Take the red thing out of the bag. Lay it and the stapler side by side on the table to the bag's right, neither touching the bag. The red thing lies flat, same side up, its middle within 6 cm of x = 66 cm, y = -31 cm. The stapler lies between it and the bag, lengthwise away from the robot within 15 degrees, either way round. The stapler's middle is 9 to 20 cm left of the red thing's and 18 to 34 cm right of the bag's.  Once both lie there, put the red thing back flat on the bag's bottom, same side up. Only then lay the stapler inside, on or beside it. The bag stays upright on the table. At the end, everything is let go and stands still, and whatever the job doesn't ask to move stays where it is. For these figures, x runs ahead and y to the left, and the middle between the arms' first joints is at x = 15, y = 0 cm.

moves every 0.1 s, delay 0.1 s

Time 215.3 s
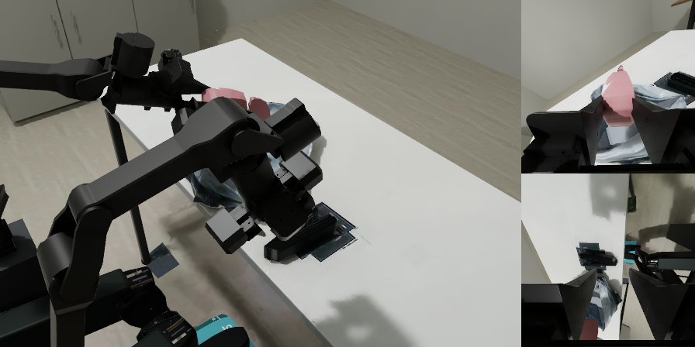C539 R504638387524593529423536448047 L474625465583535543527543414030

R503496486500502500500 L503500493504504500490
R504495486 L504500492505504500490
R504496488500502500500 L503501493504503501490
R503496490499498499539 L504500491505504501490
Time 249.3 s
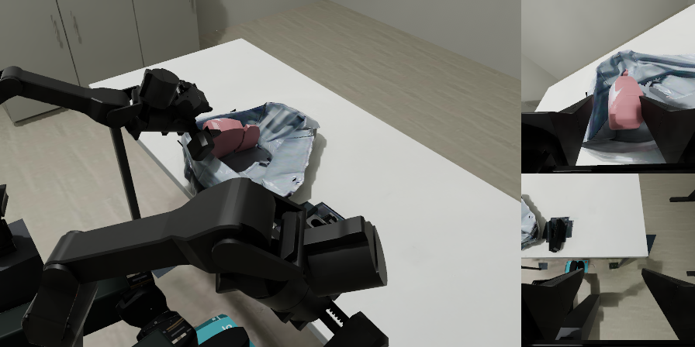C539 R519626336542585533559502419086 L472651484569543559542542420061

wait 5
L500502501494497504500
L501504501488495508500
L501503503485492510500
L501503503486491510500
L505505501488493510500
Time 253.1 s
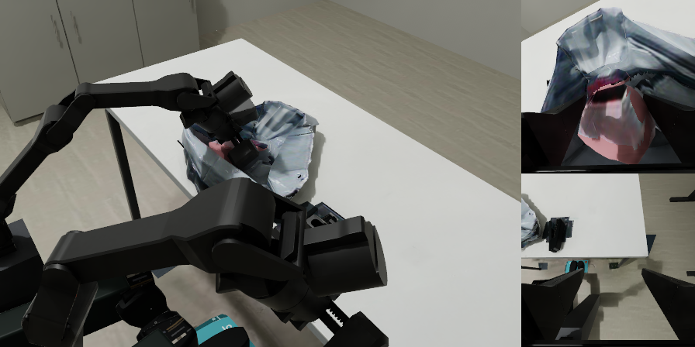C539 R519626336542585533559502419086 L489667483542577549548527417086

L503504497
L503505496499500499500
L502504497
L501504498
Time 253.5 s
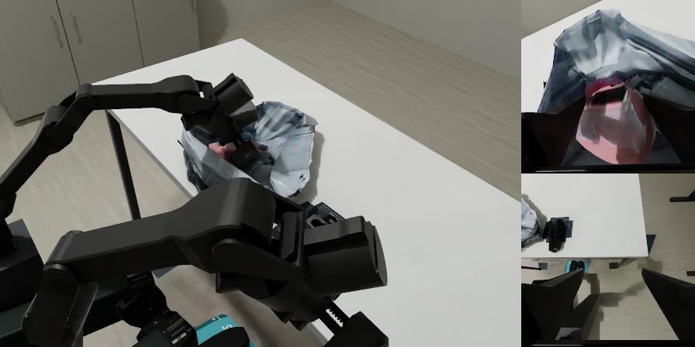C539 R519626336542585533559502419086 L490668482543576549549526417086

L500504499
L500503499
L500503499
L500504499
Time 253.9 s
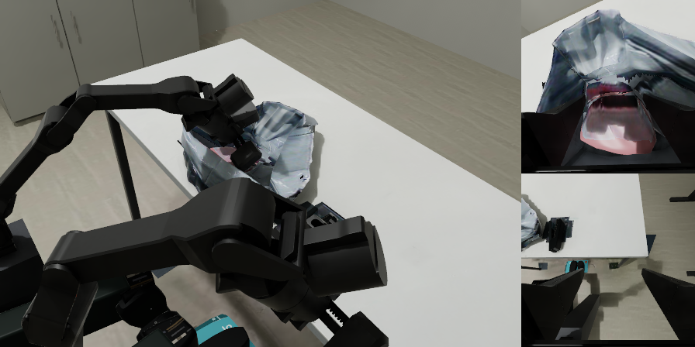C539 R519626336542585533559502419086 L490668481543576549549525417086

L500504500
L500503500
L500502500
L500502499
R500502506501500499500 L500498499
R499505510 L499495500500499499500
R499507513501500499500 L499492500
R500507514 L500490499500500498500
R499507514501500499500 L500488500500500497500
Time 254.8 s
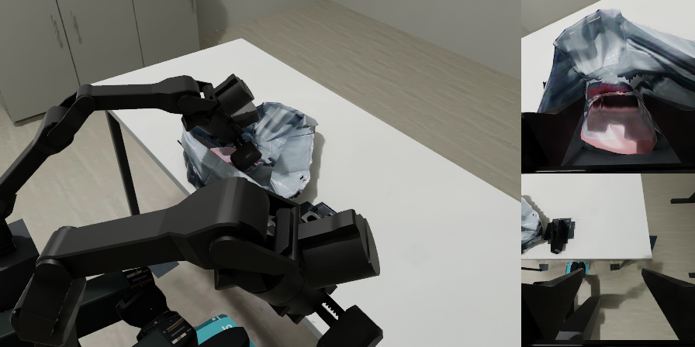C539 R519628341543584534559503420086 L490667481543576549549525417086

R499507513 L500488500500500497500
R499507513501500498500 L500488500
R500505509 L500491500500500498500
R500505509 L499489500499500496500
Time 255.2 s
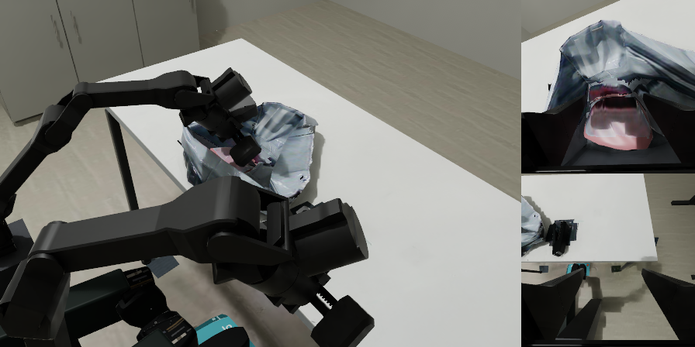C539 R518631347544582536560502420086 L490663481545575549550524417086

R499506511 L499488500497500496500
R499507513501500499500 L499485499496500495500
R500507513 L499484499496500495500
R499507512 L498486499497500495500
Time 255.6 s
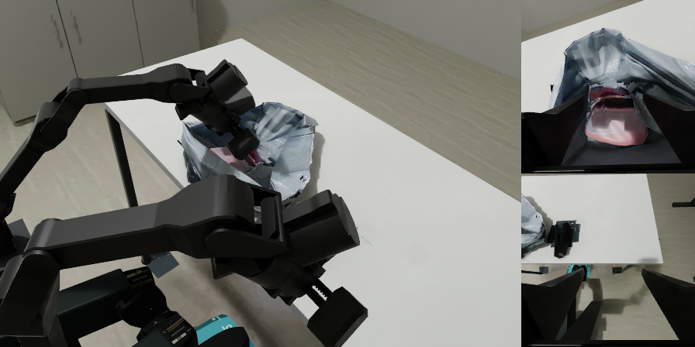C539 R518634351545582536560502420086 L489659481549575545551518416086

R499507513500500499500 L498485499497500495500
R499508514501500498500 L498486499496499496500
R500505510 L499489499497500496500
R500505509 L497489500497500497500
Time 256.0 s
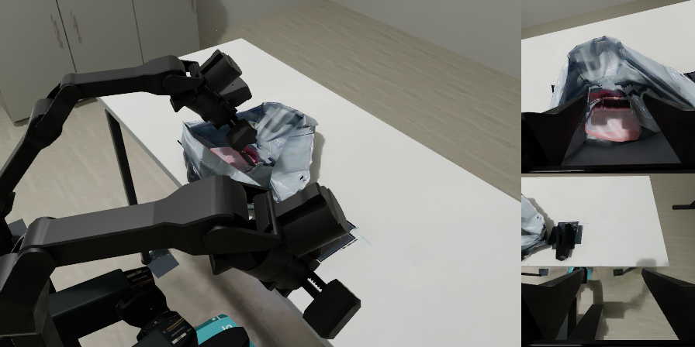C539 R517636356547580537560502420086 L489654480552574542553511416086

R499505511 L494490501497500498500
R499507513501500499500 L492488502497500498500
R499507513 L492487502497500498500
R499508513501500499500 L492487502497500498500
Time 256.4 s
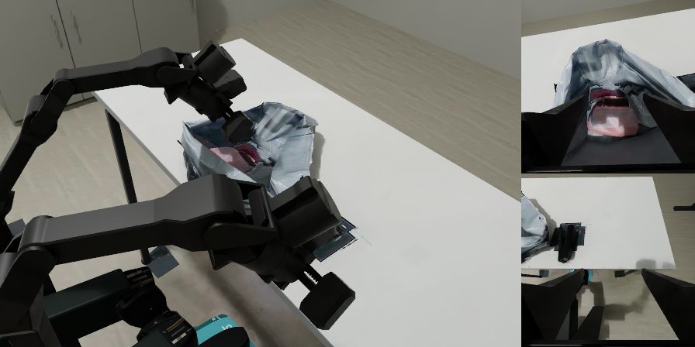C539 R517638360547580537560502420086 L487651480554574540552507415086

R499507513 L492487502496500498500
R499507513501500499500 L492487501497501498500
R500505510 L494490502498500499500
R500506510500501499500 L491493503
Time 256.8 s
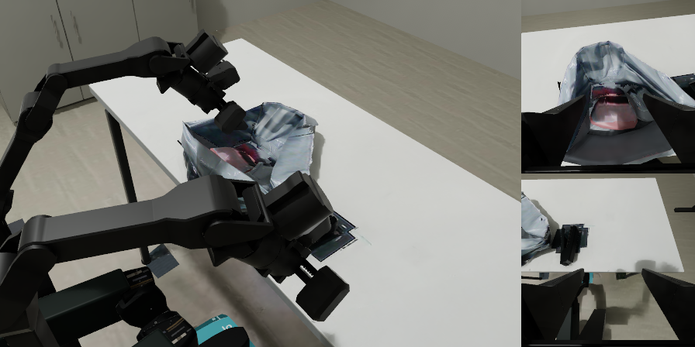C539 R516641366548579538560502420086 L484647481555575536553502415086

R499506511 L488493504499500499500
R499506512501500499500 L486494505
R499507511 L487493505500502500500
R499506512501500498500 L487493505
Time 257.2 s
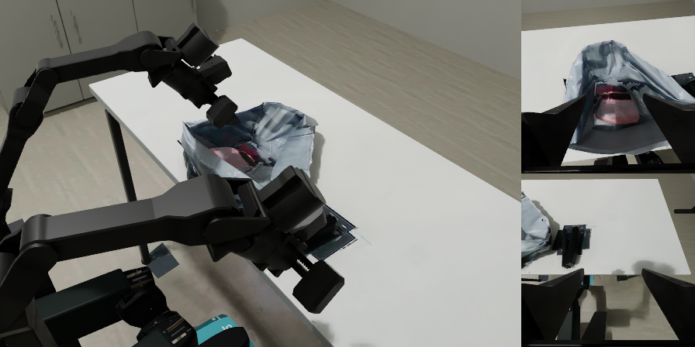C539 R516643370549578538560502420086 L479645483555576535552501415086

R499507513 L486493505
R500507512 L486494505
R500506511501500499500 L488494505500501499500
R500506511 L488494505
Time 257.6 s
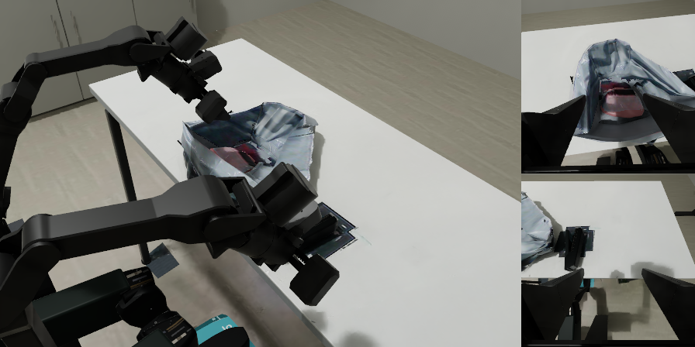C539 R515646375551577539560501420086 L474644485555576535551502414086

R499507512 L487494505500501500500
R499506512501500499500 L486495505
R499507512 L486494504500502500500
R500507513501501498500 L486495505
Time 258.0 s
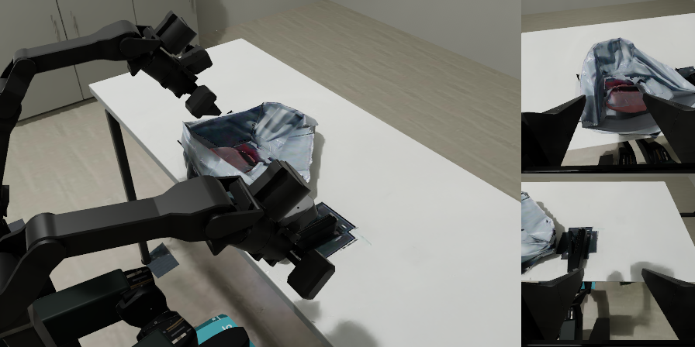C539 R515648380551576540560501420086 L469642487556576534550502414086

R500507512 L487494506
R499507512 L486494505
R499506510 L487495505499501499500
R499507512501500499500 L487495504
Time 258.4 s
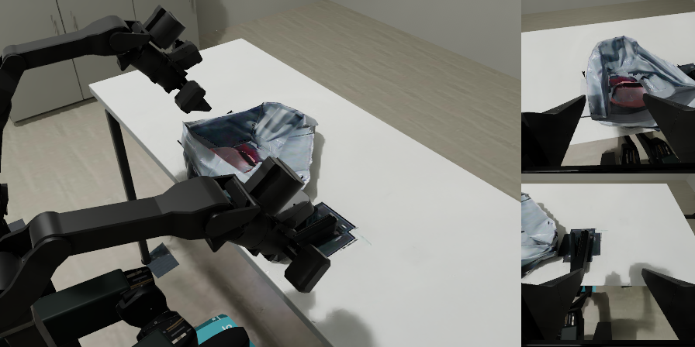C539 R515651385553575540560501420086 L463640489556576533549501413086

R500507512 L487494505
R500507512 L487494505500501500500
R500506512500500499500 L486494505
R499507513 L486495505500502500500
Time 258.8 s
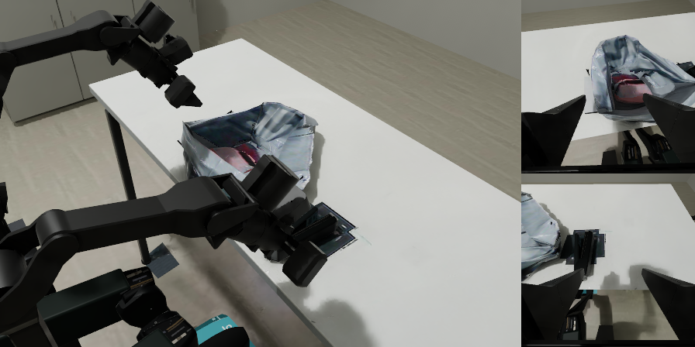C539 R514654390554574541560501420086 L458639491557576531548500412086

R499507513501500498500 L486494505
R499507513 L486494505
R499507511 L487495505
R499506511501500499500 L487495504500501500500
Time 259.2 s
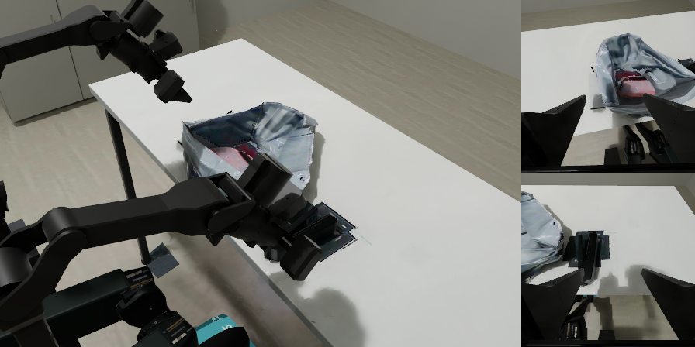C539 R514656395555572542560500420086 L453637493557577530547500412086

R499507512 L486495505
R500507513 L486494505
R499507512501500499500 L486494505500501499500
R499507512 L486494505
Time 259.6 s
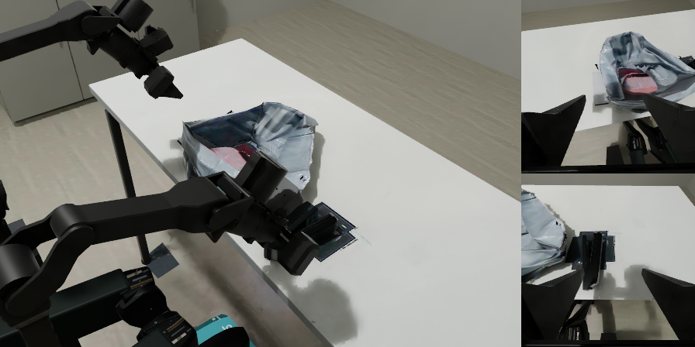C539 R513659400556571543560500420086 L448636495557577529546500411086

R499507513 L486495505500502500500
R500507512500500499500 L486494505
R500506511 L488494505
R500505510501501499500 L489494504
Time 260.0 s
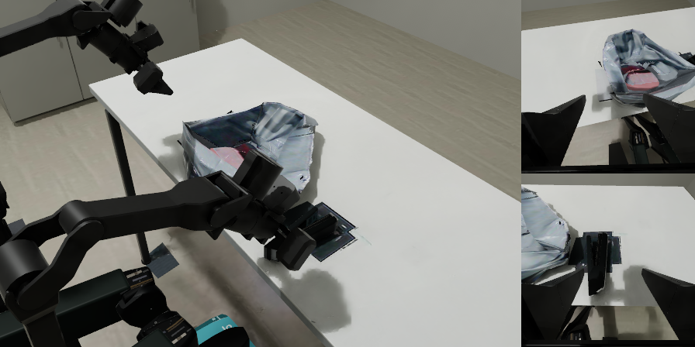C539 R513661404557570543561500420086 L442634497557577528544499410086

R500506509 L489495504
R500505509501500499500 L490496503501501499500
R500504508 L491497503
R499504507 L492496502
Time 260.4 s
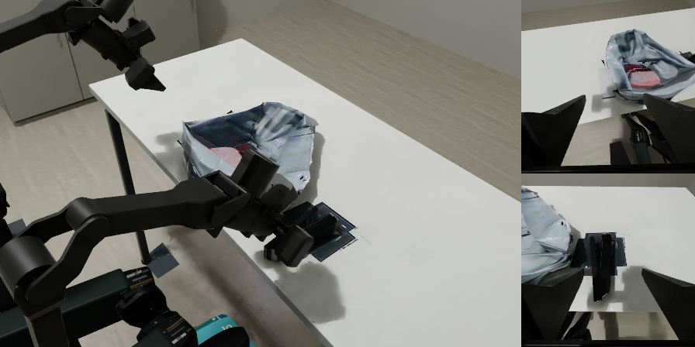C539 R513663408558569544560500420086 L438633498558577528544499410086

R500504506 L493496503500501500500
R500503506 L494496502
R501502505501501499500 L494496502
R500502504 L495497502
